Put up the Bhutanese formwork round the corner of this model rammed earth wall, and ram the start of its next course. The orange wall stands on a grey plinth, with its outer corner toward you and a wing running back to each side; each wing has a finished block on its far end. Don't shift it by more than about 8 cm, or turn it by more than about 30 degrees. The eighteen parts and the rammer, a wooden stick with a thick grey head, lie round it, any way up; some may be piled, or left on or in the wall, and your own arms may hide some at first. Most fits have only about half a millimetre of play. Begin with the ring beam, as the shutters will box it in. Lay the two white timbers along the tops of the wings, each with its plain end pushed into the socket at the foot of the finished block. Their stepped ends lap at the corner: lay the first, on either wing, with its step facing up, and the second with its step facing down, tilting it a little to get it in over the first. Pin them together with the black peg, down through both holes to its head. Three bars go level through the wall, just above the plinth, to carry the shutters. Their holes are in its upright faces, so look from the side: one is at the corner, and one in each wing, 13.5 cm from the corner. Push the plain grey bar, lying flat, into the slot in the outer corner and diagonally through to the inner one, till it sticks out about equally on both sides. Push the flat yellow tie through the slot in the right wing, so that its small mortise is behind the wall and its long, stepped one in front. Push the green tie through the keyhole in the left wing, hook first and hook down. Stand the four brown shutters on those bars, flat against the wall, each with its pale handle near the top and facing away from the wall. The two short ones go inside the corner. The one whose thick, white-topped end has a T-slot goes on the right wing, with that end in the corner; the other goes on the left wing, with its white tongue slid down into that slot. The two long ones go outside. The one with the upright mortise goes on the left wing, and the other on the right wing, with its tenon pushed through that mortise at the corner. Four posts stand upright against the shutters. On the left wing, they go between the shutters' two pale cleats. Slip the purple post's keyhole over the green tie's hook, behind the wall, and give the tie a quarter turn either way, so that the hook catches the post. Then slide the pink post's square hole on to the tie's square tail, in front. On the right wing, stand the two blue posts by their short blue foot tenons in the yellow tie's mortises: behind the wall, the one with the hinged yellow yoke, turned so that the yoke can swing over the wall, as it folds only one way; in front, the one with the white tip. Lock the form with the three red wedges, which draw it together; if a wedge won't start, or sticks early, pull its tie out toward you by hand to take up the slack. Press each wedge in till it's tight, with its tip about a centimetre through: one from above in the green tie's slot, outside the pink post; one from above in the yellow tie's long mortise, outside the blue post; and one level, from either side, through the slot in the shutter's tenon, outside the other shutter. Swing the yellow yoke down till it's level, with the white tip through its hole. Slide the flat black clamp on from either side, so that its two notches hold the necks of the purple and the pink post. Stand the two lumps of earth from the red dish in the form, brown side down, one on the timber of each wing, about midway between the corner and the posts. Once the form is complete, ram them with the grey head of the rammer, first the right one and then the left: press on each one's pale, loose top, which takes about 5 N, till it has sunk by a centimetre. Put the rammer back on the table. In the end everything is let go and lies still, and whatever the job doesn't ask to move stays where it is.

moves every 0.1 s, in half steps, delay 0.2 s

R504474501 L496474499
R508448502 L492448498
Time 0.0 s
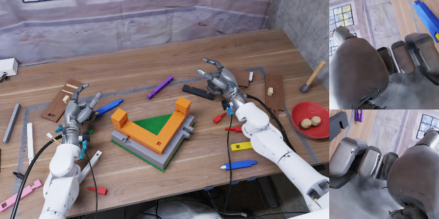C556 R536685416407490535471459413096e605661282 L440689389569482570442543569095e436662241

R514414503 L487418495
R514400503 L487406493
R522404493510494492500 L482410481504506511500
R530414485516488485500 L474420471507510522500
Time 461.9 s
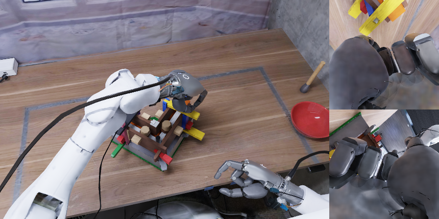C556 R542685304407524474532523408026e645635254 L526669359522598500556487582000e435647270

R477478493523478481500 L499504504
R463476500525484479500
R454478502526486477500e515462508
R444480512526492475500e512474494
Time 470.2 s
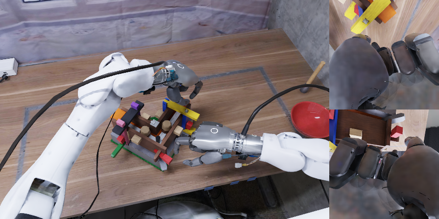C556 R516682325441580493562540433026e645633264 L522664364520598497557491582014e435641276

R553496535515502481500e509488479 L457464541504496509500e481454526
R554492541515504481500 L455462545504494511500e481448528
R554494541515506481500 L452462546506494512500
R556498540517506479500e507494479 L453462542506496510500
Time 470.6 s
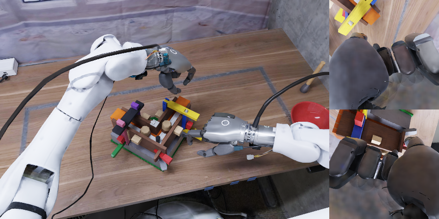C556 R527681332452588502566538435026e648627262 L515657372515599500556492583022e433634281

R555498537515506479500e503502478 L454466540504496509500
R554494539515506481500 L457470535504494509500
R554494541515506481500 L462470532504494507500
R554496539515506481500 L465474529503496507500e483460510
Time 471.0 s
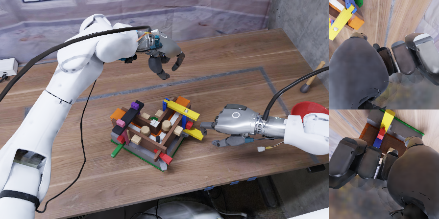C556 R539682340466593514569535436026e649625258 L507650380508600504554492584022e431627285

R554498539513506480500 L467486525503496507500e482462508
R556498540513506480500e501504488 L468496521503496507500
R556498540513506480500e498508489 L474502516501496504500
R556498542515508481500 L483504510
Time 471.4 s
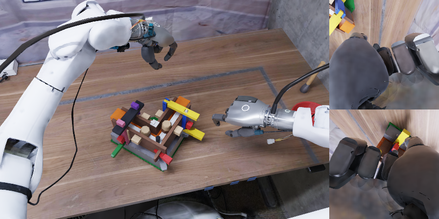C556 R550682348480595524571531436026e650623257 L501646385505600506552492585022e429621287

R557498544515510479500 L493504504
R556500542513510480500 L496504501
R554498539513508480500 L496504499
R558500540513508480500 L498504500
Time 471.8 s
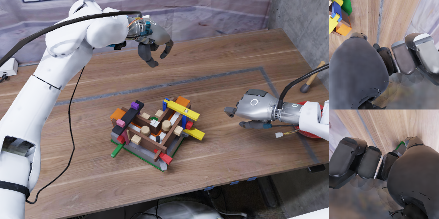C556 R562682357496594534571527435026e650624255 L499646387503600507551492586022e428619288

R558500542511510480500 L498504500e490488498
R560502543511510480500 Le488488497
R557502544511510478500 L496500501
R560504543511510478500
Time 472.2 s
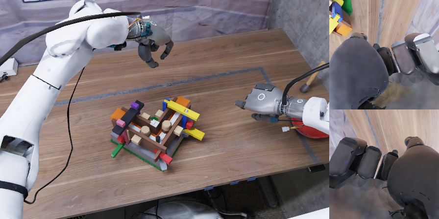C556 R574682365512590542571522433026e651623255 L499647387503600506551493586022e428619287

R533502524507506489500e498508501
R535502525507506489500e496512501
R549504536510508484500
R559504545511512480500
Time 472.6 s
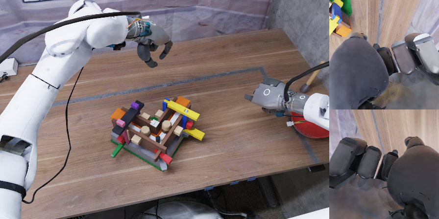C556 R584683373525585547569519430026e651622257 L498646387503600507551493586022e427618287

R535502525505508487500
R533502524505506489500
R549504536510508484500
R562506543511512480500e493512513
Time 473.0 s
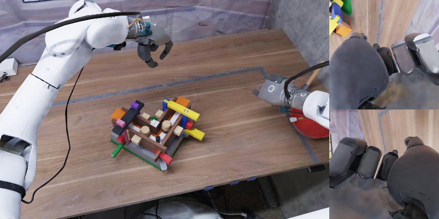C556 R593683379536579550567515427026e650623258 L498646387503600507551493586022e427618287

R535506525505508489500e492518508 Le492490498
R533506526505508489500 Le492490498
R549506538508510483500
R560508543510512482500
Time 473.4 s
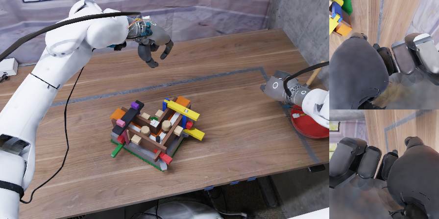C556 R602684386548571551563513424026e649624261 L499646387503600506551493586022e427617287

R537504527507506489500e492516508
R537506525505506489500e489520510
R549508536508510485500
R560510543508512481500
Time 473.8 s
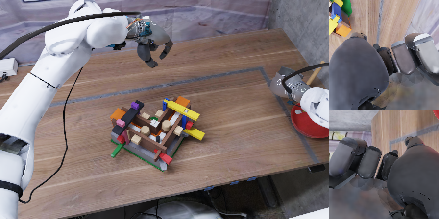C556 R612686393558563552560510421026e648625264 L498646387503600507551493586022e426617287

R537508527505508489500
R537506527505508489500
R549508536508510485500
R560512541508512483500e480528524
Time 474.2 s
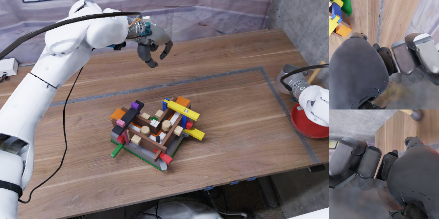C556 R621687399567554551556508417026e646628267 L498646387503600507551493586022e426616287

R535510525504508491500
R530510521503506495500
R533510526504506493500
R535512525504506491500
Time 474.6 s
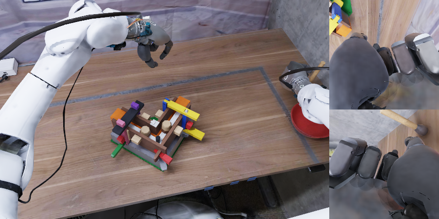C556 R630689406575545549551507414026e643632271 L498646387503600507551493586022e426616287

R526510520504504493500
R518506512
R514506509500504498500
R514506509
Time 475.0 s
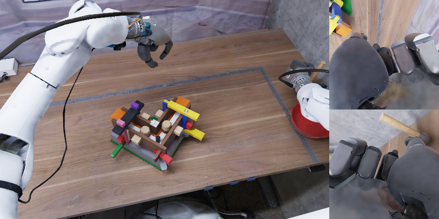C556 R636691410578540547549506413026e641634274 L498646387503600507551493586022e426616287

R512508509
R512508509502502499500
R510506509
R511508507
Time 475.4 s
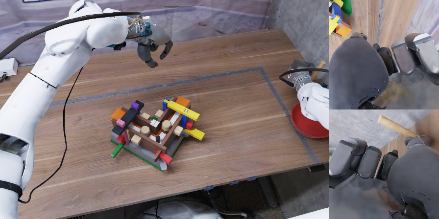C556 R639693412580539546548506412026e640635275 L498646387503600507551493586022e426616287

R509504506500500498500
R505502503
hold
hold
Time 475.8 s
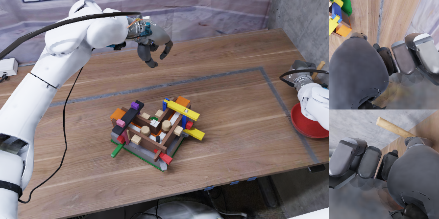C556 R641694413580538546547506412026e639636276 L498646387503600507551493586022e426616287

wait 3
R518518510
R534536520
R544548523
R544550525500500500500
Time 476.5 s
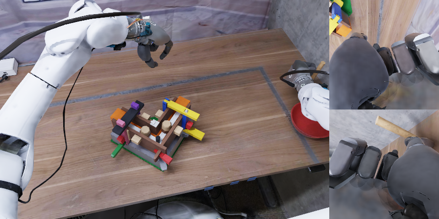C556 R642696414580538547548507412026e638637277 L498646387503600507551493586022e426616287

R536540521
R529532515
R522524513
R520522511
